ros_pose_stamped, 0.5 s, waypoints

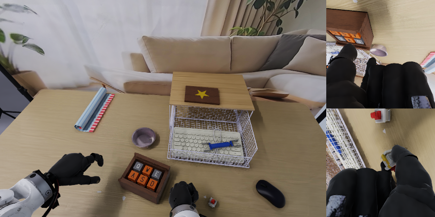R 299 -111 57, 9 -30 -95, -97 -22 -2, 18, tips 5 -131 205, 12 -152 196, -20 -127 106, -7 -125 94, 13 -116 90. L 352 202 150, 4 -71 -71, 100 5 1, 36, tips -22 131 208, -3 173 204, -19 130 105, -5 129 94, 12 123 88. Camera 93 -24 719, 70 1 -72, 1 -100 -1
right_pose: {position: {x: 0.2987, y: -0.1106, z: 0.0567}, orientation: {x: 0.772, y: -0.616, z: 0.130, w: 0.094}}
right_gripper: {position: 0.0177}
right_thumb: {thumb_x: 0.0054, thumb_y: -0.1306, thumb_z: 0.2049}
right_index: {index_x: 0.0122, index_y: -0.1520, index_z: 0.1956}
right_middle: {middle_x: -0.0203, middle_y: -0.1274, middle_z: 0.1063}
right_ring: {ring_x: -0.0066, ring_y: -0.1252, ring_z: 0.0944}
right_little: {little_x: 0.0135, little_y: -0.1160, little_z: 0.0898}
left_pose: {position: {x: 0.3524, y: 0.2021, z: 0.1505}, orientation: {x: 0.639, y: 0.667, z: -0.262, w: 0.279}}
left_gripper: {position: 0.0362}
left_thumb: {thumb_x: -0.0222, thumb_y: 0.1309, thumb_z: 0.2081}
left_index: {index_x: -0.0027, index_y: 0.1731, index_z: 0.2039}
left_middle: {middle_x: -0.0192, middle_y: 0.1300, middle_z: 0.1055}
left_ring: {ring_x: -0.0046, ring_y: 0.1286, ring_z: 0.0942}
left_little: {little_x: 0.0120, little_y: 0.1227, little_z: 0.0877}

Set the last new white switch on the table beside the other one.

right_pose: {position: {x: 0.3068, y: -0.1272, z: 0.0748}, orientation: {x: 0.768, y: -0.639, z: 0.040, w: 0.019}}
right_gripper: {position: 0.0000}
right_ring: {ring_x: -0.0067, ring_y: -0.1253, ring_z: 0.0944}
left_pose: {position: {x: 0.3522, y: 0.2021, z: 0.1502}, orientation: {x: 0.639, y: 0.667, z: -0.262, w: 0.279}}
left_gripper: {position: 0.0356}
left_thumb: {thumb_x: -0.0224, thumb_y: 0.1305, thumb_z: 0.2083}
left_index: {index_x: -0.0027, index_y: 0.1732, index_z: 0.2039}
